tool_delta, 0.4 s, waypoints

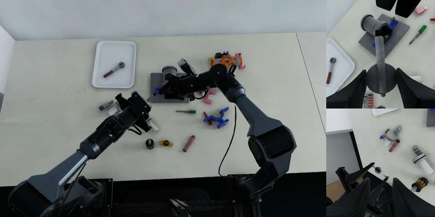R 15 758 332, -80 59 -4, 59 79 -15, 31. L -68 802 299, 36 69 62, 67 27 -69, 48. Camera 993, 1 94 34, 100 -1 0

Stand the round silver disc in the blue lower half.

R499494551499501496499 L500500500500500500457
